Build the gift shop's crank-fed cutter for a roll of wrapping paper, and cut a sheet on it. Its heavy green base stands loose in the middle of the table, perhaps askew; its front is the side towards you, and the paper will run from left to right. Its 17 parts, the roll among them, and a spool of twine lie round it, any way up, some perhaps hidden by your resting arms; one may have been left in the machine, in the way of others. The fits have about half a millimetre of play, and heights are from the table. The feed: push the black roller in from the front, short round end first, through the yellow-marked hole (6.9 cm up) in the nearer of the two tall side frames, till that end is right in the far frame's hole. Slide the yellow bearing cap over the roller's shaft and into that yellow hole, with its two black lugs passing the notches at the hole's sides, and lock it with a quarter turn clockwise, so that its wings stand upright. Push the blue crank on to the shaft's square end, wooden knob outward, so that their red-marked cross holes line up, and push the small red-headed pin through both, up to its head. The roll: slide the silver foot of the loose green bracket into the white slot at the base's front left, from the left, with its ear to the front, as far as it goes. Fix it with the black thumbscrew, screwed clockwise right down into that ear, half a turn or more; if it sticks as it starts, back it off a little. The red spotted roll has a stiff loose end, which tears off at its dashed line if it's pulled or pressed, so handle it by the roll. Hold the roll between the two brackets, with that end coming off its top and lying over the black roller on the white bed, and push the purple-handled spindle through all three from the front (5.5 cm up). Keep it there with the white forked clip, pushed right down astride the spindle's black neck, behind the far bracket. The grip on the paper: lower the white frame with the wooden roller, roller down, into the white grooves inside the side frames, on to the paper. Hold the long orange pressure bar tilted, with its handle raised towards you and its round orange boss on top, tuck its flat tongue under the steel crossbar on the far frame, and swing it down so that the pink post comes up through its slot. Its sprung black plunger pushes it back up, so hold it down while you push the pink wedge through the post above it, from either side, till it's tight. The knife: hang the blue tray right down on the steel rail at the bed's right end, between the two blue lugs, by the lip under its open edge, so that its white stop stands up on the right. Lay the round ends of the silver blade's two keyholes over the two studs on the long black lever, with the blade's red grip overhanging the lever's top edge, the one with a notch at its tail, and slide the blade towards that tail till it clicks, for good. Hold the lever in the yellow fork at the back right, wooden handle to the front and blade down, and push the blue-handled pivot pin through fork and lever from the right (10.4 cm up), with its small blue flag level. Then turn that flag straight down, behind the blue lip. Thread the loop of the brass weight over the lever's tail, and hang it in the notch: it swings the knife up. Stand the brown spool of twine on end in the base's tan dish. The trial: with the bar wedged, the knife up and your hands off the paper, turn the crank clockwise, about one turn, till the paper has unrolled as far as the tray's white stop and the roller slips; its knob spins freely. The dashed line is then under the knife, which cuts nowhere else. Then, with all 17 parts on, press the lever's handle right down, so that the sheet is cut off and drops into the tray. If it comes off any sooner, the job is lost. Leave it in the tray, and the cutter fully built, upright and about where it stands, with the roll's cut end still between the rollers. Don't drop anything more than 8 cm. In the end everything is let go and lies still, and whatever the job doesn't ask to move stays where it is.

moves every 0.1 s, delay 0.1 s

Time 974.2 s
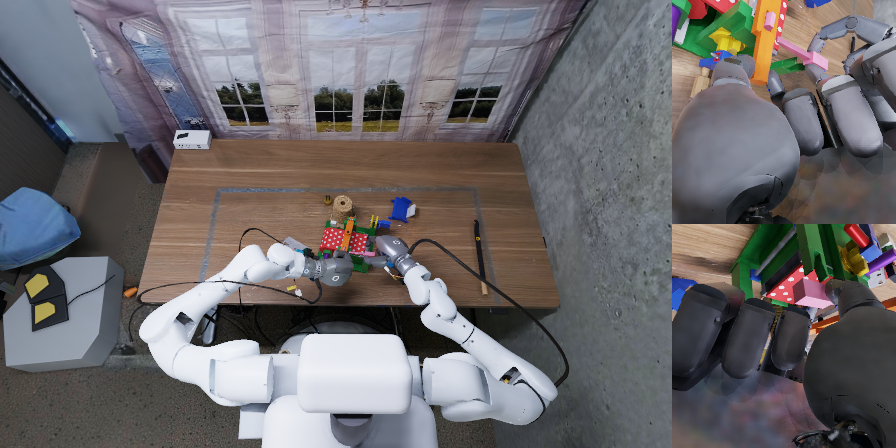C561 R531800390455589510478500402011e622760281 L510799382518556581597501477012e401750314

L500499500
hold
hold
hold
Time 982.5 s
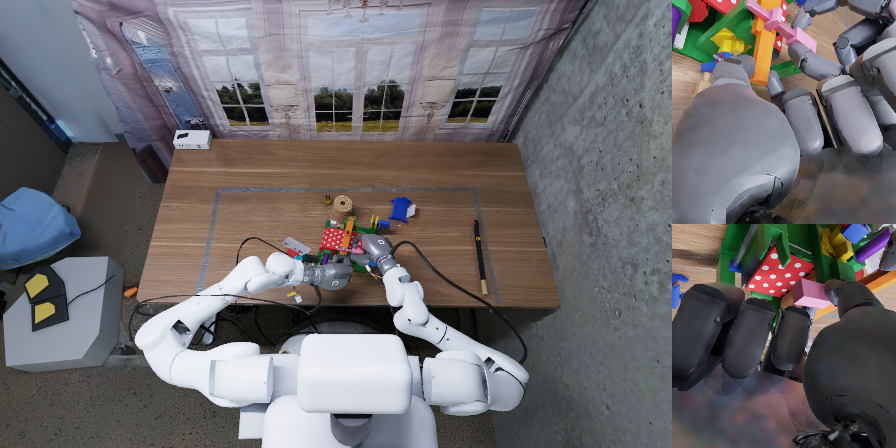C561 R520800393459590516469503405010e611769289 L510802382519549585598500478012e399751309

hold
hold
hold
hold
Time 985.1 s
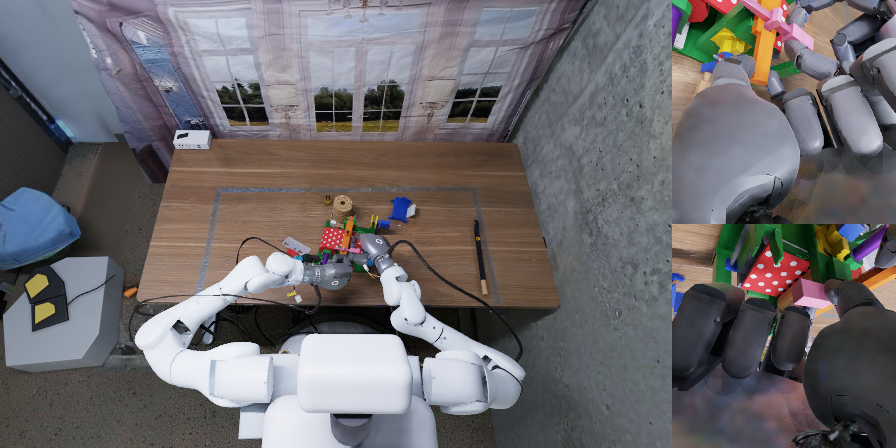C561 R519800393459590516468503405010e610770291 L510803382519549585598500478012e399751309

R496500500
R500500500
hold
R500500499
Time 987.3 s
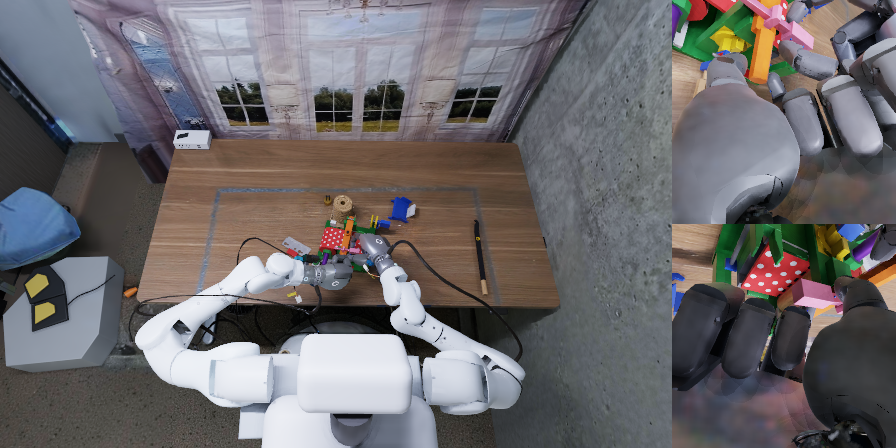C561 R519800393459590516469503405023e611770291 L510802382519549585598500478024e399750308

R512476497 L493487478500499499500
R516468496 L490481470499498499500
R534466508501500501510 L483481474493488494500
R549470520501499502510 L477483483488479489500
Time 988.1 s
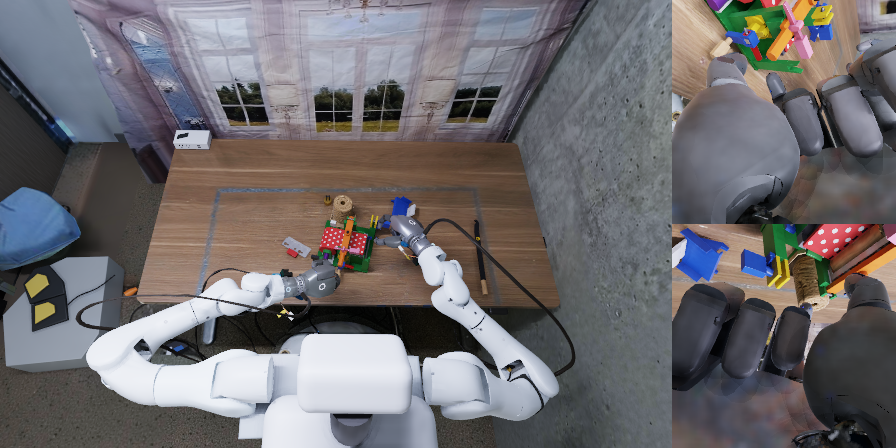C561 R544786403455588514473502404040e623758285 L497792369501568573596479519024e386728291

R561515546500501501509e501498510 L464496509484473486500
R558517546500500502506e498500519 L460495514484471486500
R554520547500499503509 L461497514484473488500
R552523548500500502507 L465497514485474488500e509526472
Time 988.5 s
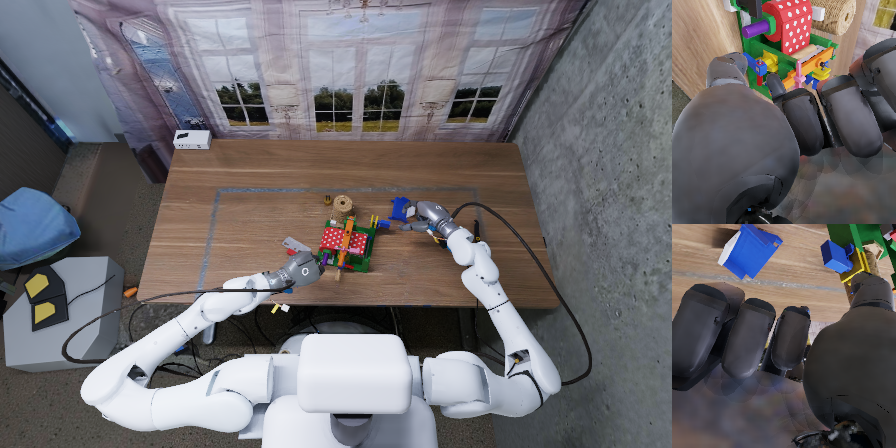C561 R567793420453587513474501403050e623756290 L484791372492584553577472557024e387733277

R547528547500500502508 L465497516485474487500e510525476
R543530547500499502505 L467497516485474486500
R532535544500499502500 L465496518486474487500
R523536541501499502500 L465498517485474488500
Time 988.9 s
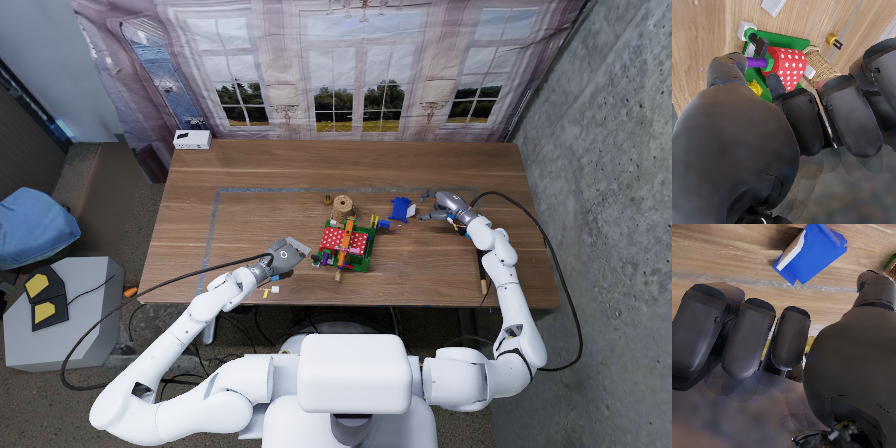C561 R587807438450586512476500403058e618757308 L470790377495597526542479588024e390742268

R507530528 L466498518485474488500
R498523518 L467498519485474487500
R494510510 L467498518485473487500
R497504504 L467499518485473487500
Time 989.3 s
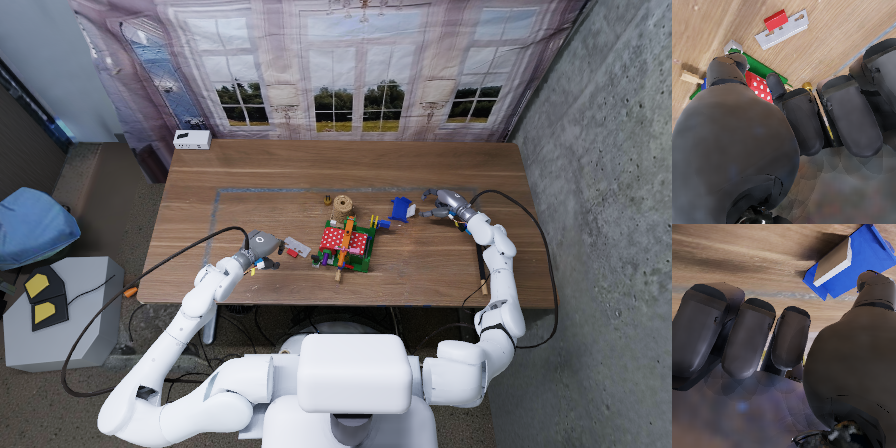C561 R588818445449585512477500403058e610756321 L457790383507600502504497600024e393746269

R500498502 L470498518485474487500
L470499518485475487500
L473499518486476487500
L475499516486476488500
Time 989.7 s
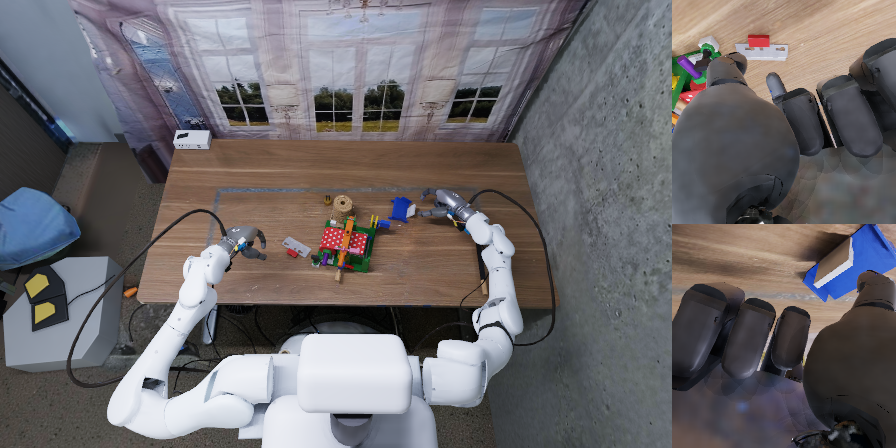C561 R588817446449585512476500403058e610756323 L447790388525596488474519595024e394750273

L480499513489482491500
L485499511493487494500
L491499507497493497500
L496500503
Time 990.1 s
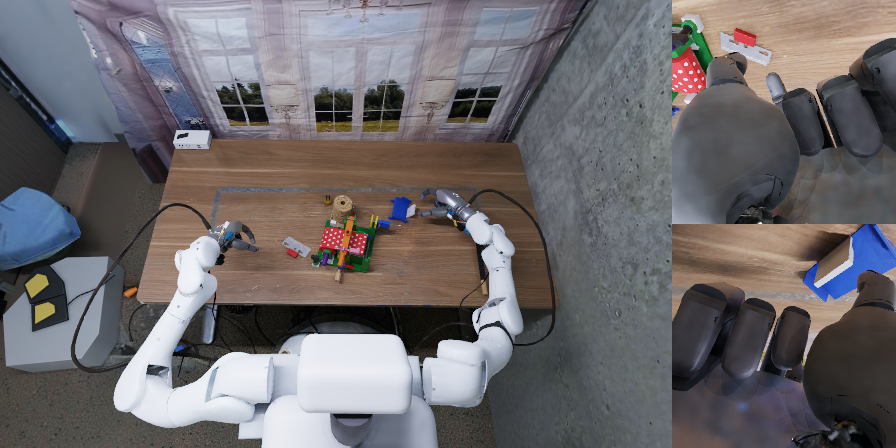C561 R588817446449585512476500403058e609756323 L440790393540590482456536583024e394751280

L498500501
L498500501
hold
L498500501
L498500501
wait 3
R496507501
R492513502
R489516502
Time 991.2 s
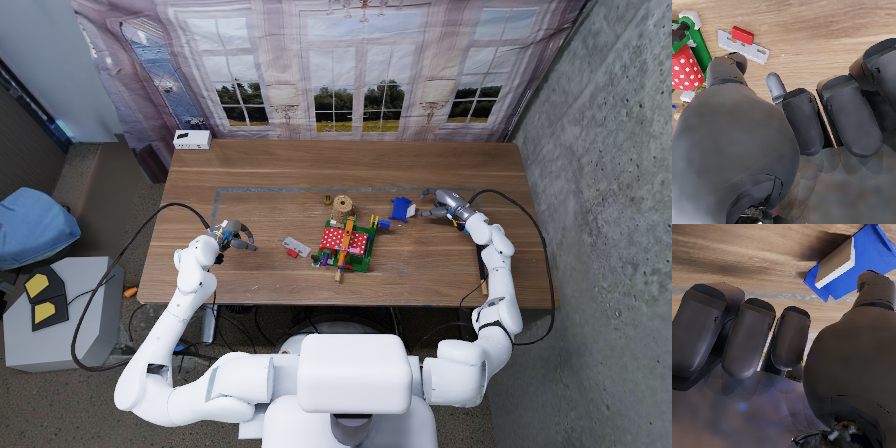C561 R587819446449585513476500403058e609756323 L440790393540590482456536582024e394752281

R490514502
R492511502
R494509502
R495508501e492497511
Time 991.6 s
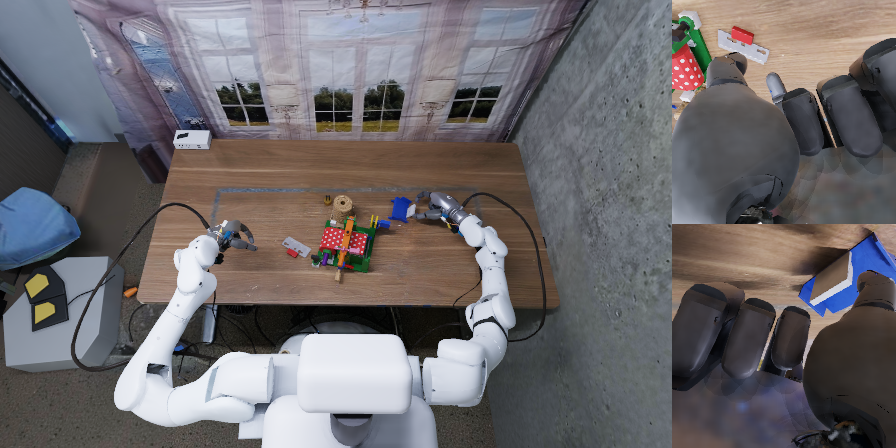C561 R584824447449585513477500403058e606756326 L440790393540590482456536582024e394752281

R497505501
R497505501e494497508
R496505501
R495506501
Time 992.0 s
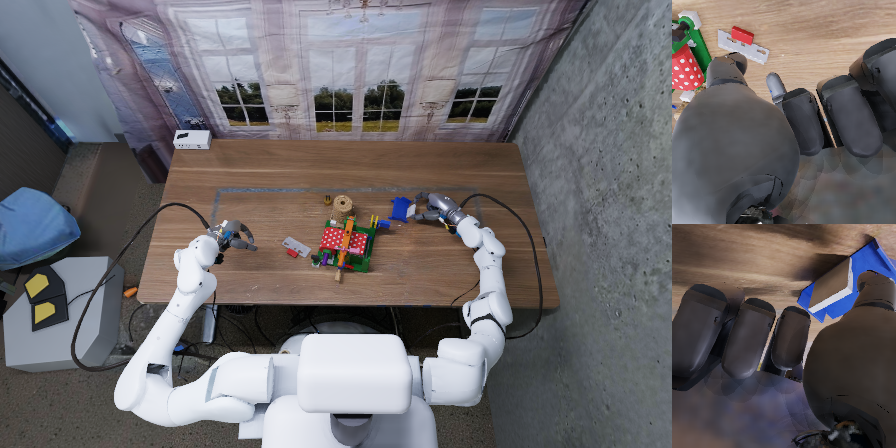C561 R583826447449585513476500403058e604756328 L440790393540590482456536582024e394751281

R495506501e491496511
R497504501499499500460e493496509
R499501501500499500460e495497507
R500499502500500500462
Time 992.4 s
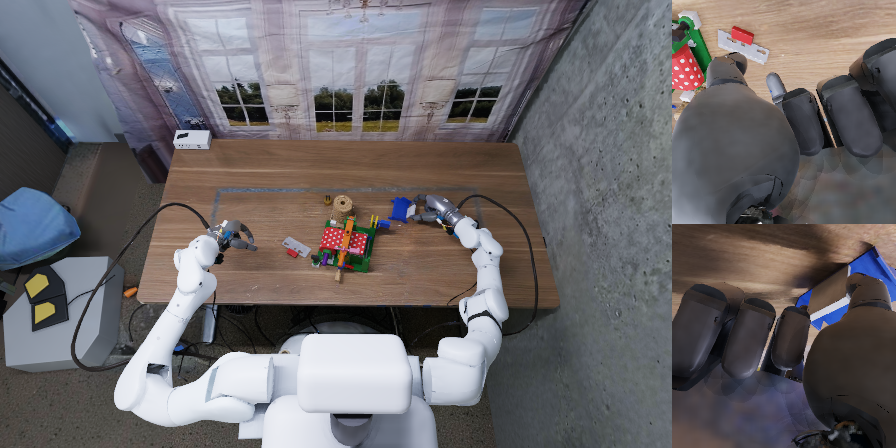C561 R581828447449585511478500403041e602755331 L440790393540590482456536582024e394751281

R500499501500501501462
R500500500500501501462
hold
hold
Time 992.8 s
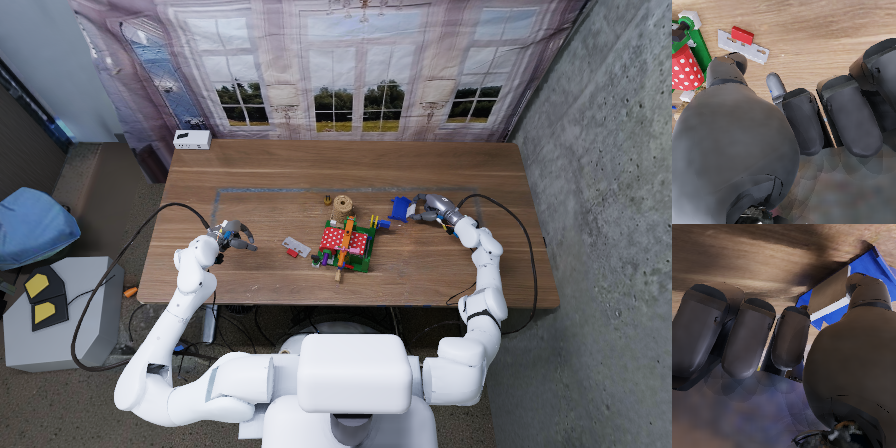C561 R581828448449585512478500403041e601755331 L440790393540590482456536582024e394751281

hold
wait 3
R500492500
R500486500
R500470495499499496490
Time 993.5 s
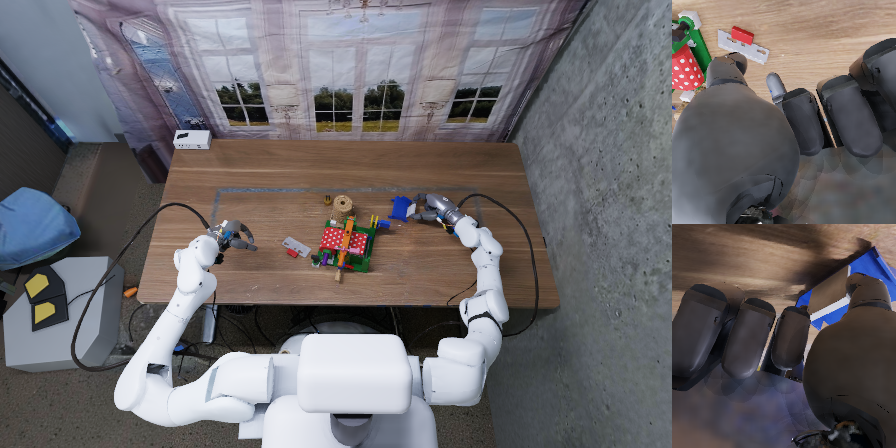C561 R581826448449585512477500403041e603756329 L440790393540590482456536582024e394751281

R500477493498498496490
R498465489498497494490
R498470472494497484490
R496475474497497485490
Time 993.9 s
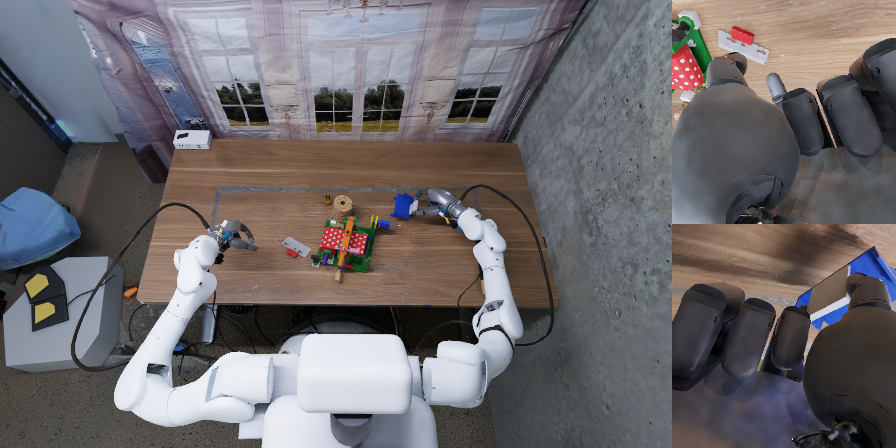C561 R582815444456590507478497402041e611757319 L440790393540590482456536582024e394751281

R492478460495495481490
R489489441493497475490
R483486432496497472490
R471500428498499479490
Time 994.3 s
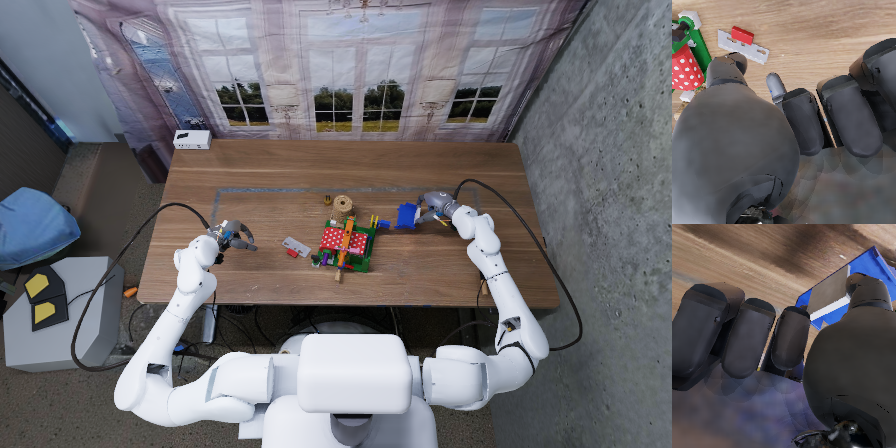C561 R580806428485599499480496402041e621754305 L440790393540590482456536582024e394751281

R466509428500500485490
R457515439500500493490
R450517450500501499490
R455513473
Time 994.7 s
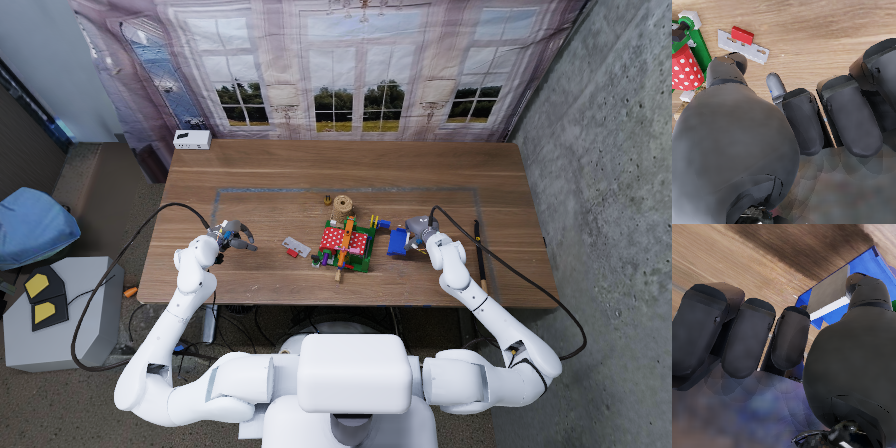C561 R567807405504600500477501403041e624754295 L440790393540590482456536582024e394751281

R460509487
R479502499
R491498502
hold
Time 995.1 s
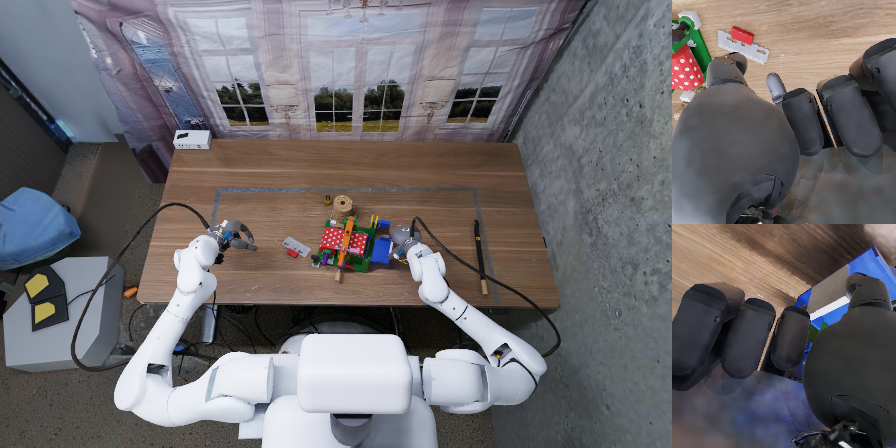C561 R555810399503600499477500403041e619760295 L440790393540590482456536582024e394751281

hold
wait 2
R498500501
R496500501499499498490
R494500501
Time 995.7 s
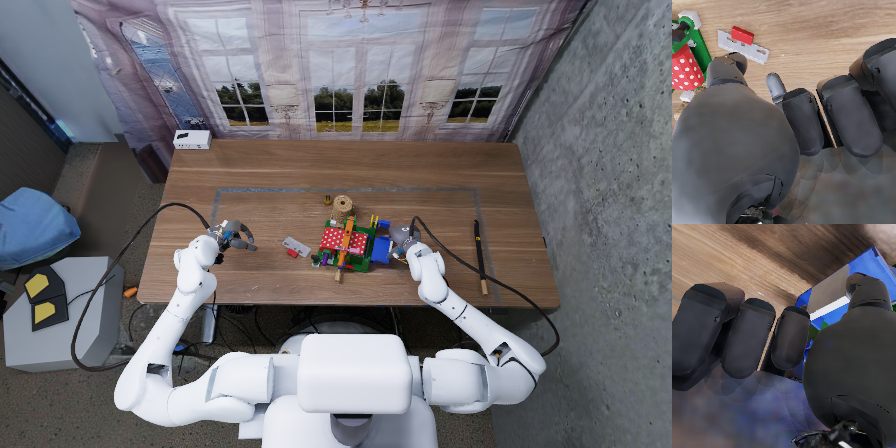C561 R554810400503600499477500403041e619761296 L440790393540590482456536582024e394751281

R493500502
R496500502
hold
hold
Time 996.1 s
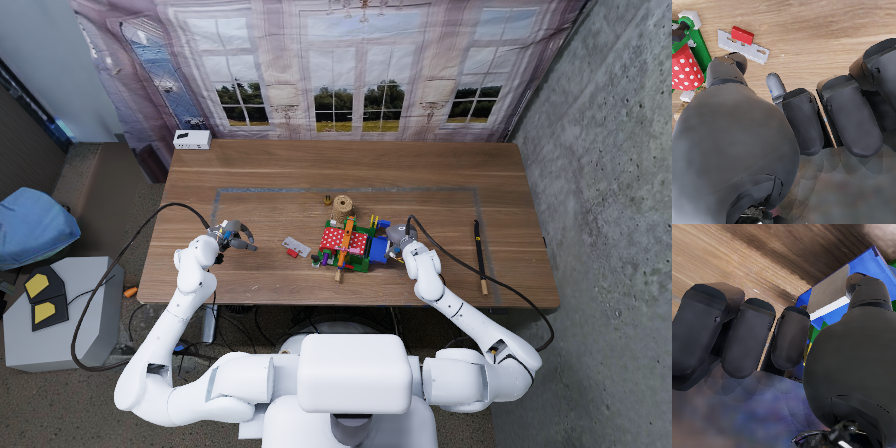C561 R553810400504600499478500402041e618761298 L440790393540590482456536582024e394751281

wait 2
R500501499
R499501499500500501490
R498501500
R497500500
R497500501
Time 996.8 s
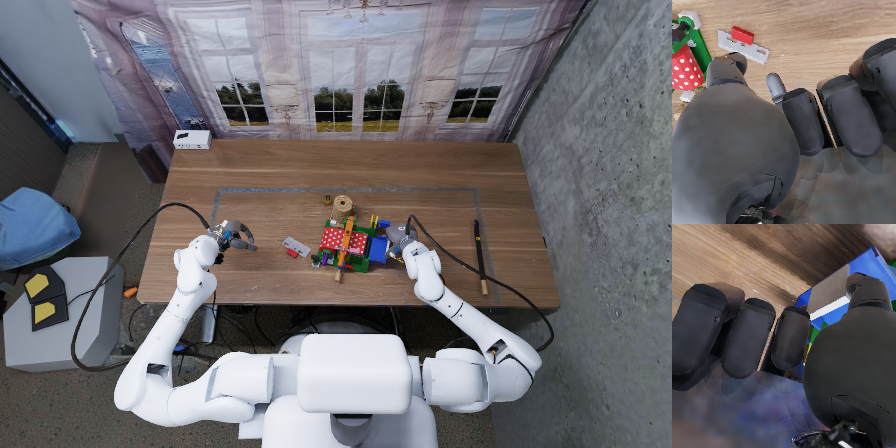C561 R552810400504600498478499402041e618762298 L440790393540590482456536582024e394751281

R498500501
R498500501
R498500501
R495500501
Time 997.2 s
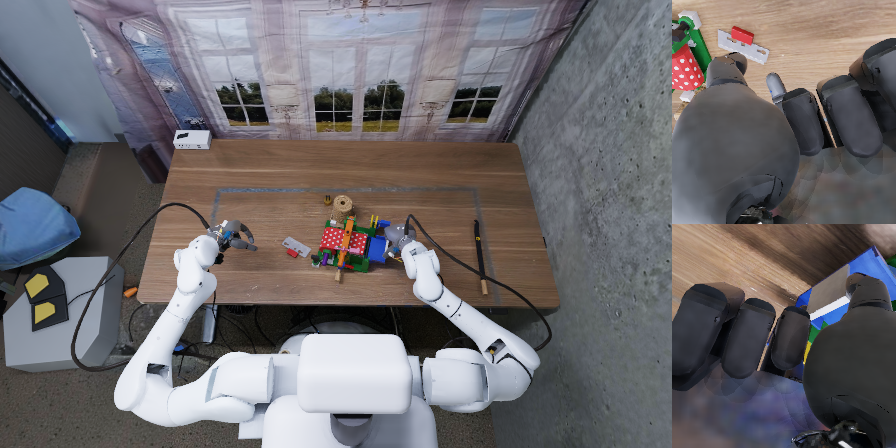C561 R551810401504600499478499402041e617762299 L440790393540590482456536582024e394751281

R494500501
R494500501
R496500501
R497500501
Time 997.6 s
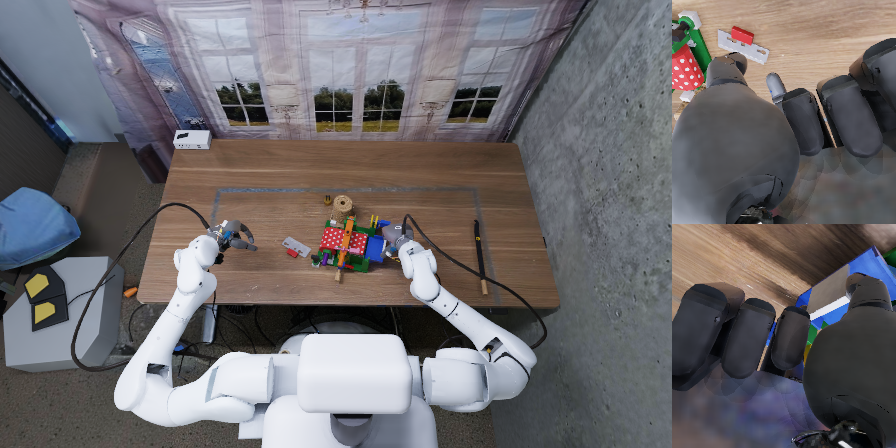C561 R549810401504600499478499402041e616763300 L440790393540590482456536582024e394751281

hold
hold
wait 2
R499500500500500498490
R499500501500501497490
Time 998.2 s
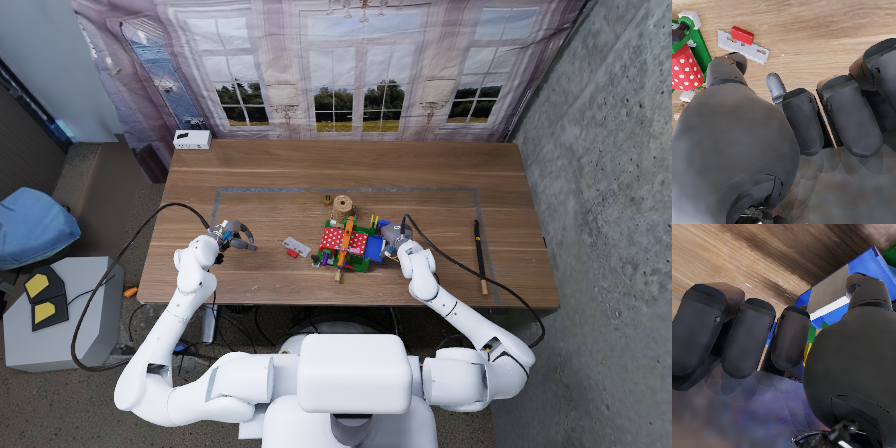C561 R549810401504600499478499402041e615763300 L440790393540590482456536582024e394751281

R497501501
R498502500
R500503500
R500503500
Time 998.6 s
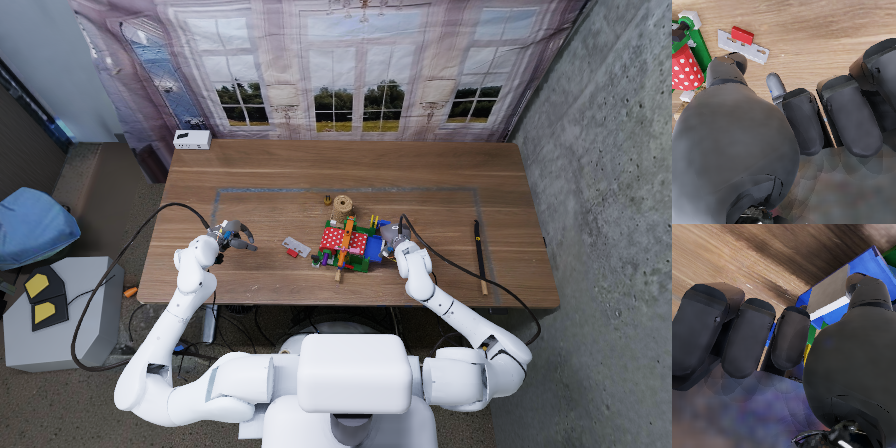C561 R548811401506600498477500403041e614764302 L440790393540590482456536582024e394751281

R500502500
hold
R500503500
R500505500
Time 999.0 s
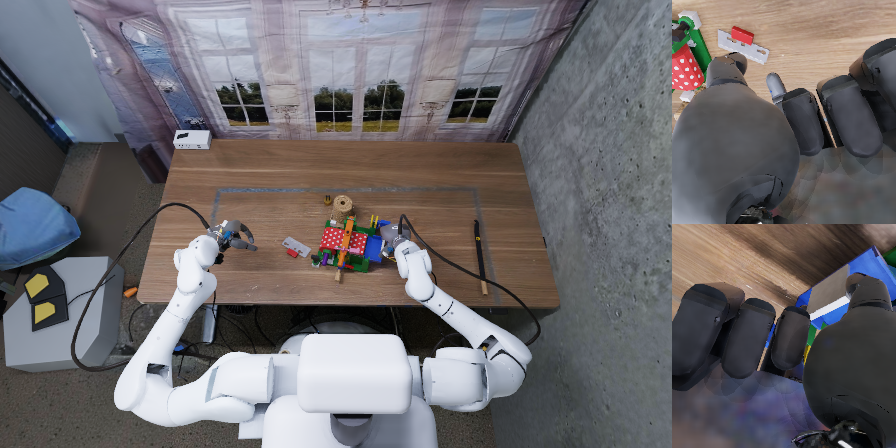C561 R548811401506600498477500403041e614764301 L440790393540590482456536582024e394751281

R500505500
R500500500
hold
R500500499
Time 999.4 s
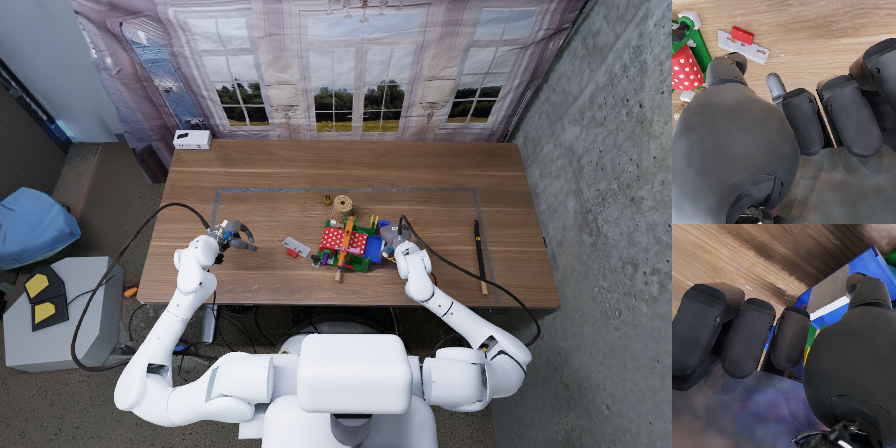C561 R548812401506600499477500403041e614764301 L440790393540590482456536582024e394751281

R500500499
hold
R501500500
R501501500
R500502500
R500503500
R500503500
R500500500
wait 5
R500500500500499500490
R500500501
R500501501
hold
R500501500
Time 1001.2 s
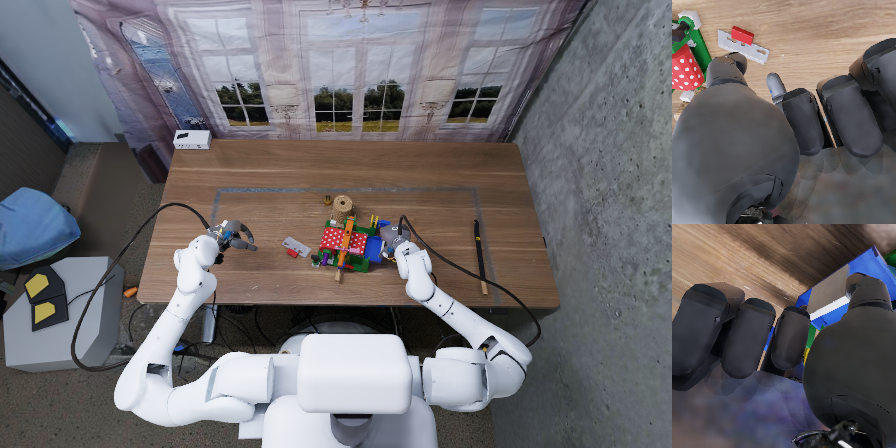C561 R548813401506600499478500402041e614764301 L440790393540590482456536582025e394751281

R500502500
R500502500
R500503500
R500502500
hold
hold
hold
R500500500
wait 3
R500500500500500500515
R500500500500500500515
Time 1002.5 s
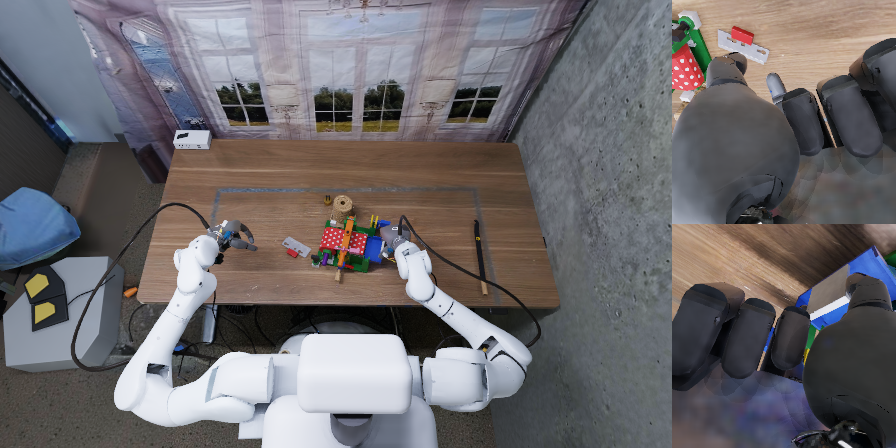C561 R548813401506600499478500402041e614764301 L440790393540590482456536582025e394751281

R500500500500500500514
hold
hold
hold
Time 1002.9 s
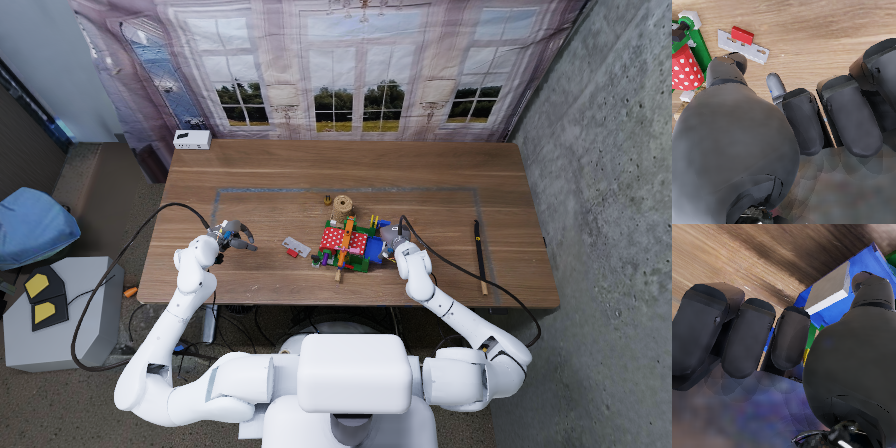C561 R548813401506600499478500402050e614764301 L440790393540590482456536582025e394751281

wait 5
R499493500
R499486500
R499471501
R501460502501501500500
R524457500504514502496
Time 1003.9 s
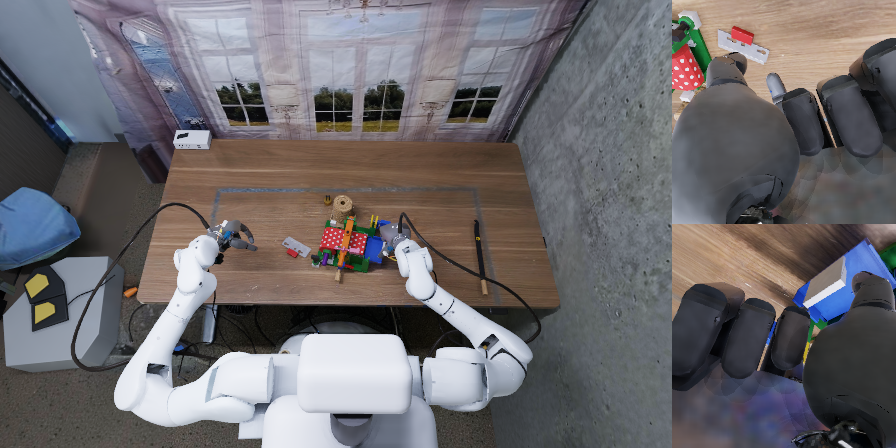C561 R548805400506600497478498403050e615763302 L440790393540590482456536582025e394751281

R544459496507526504500
R559477488506530505495e515491484
R562491484505529505500e514493477
R568502483505528504500
